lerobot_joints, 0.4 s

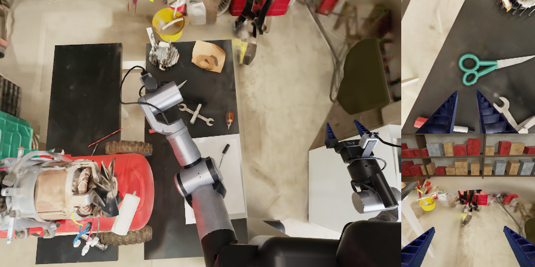R joints 10 -19 5 -135 -11 40 -81, 442 -217 139, 96 15 -25, 15 -99 -2, 103. L joints -56 24 43 -61 -10 91 89, 520 465 60, 34 17 -93, 53 -85 3, 31. Camera 195 291 1008, 21 1 -98, 4 -100 0
{"right_j1.pos": 9.8, "right_j2.pos": -18.8, "right_j3.pos": 4.8, "right_j4.pos": -135.3, "right_j5.pos": -10.9, "right_j6.pos": 39.9, "right_j7.pos": -81.4, "right_grip.pos": 100, "left_j1.pos": -56.5, "left_j2.pos": 23.5, "left_j3.pos": 43.0, "left_j4.pos": -61.2, "left_j5.pos": -10.4, "left_j6.pos": 91.0, "left_j7.pos": 88.6, "left_grip.pos": 30}

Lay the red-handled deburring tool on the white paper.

{"right_j1.pos": 9.8, "right_j2.pos": -18.8, "right_j3.pos": 4.8, "right_j4.pos": -135.3, "right_j5.pos": -10.9, "right_j6.pos": 39.9, "right_j7.pos": -81.4, "right_grip.pos": 100, "left_j1.pos": -59.8, "left_j2.pos": 28.1, "left_j3.pos": 40.3, "left_j4.pos": -52.4, "left_j5.pos": -10.3, "left_j6.pos": 95.5, "left_j7.pos": 67.0, "left_grip.pos": 29}
